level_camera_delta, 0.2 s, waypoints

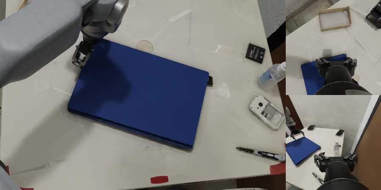R 509 699 237, -30 58 76, 93 2 36, 102. L -21 848 391, -6 100 6, 48 -2 88, 95. Camera 858, 14 94 31, 99 -15 0

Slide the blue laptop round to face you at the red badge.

L497504481497500500497
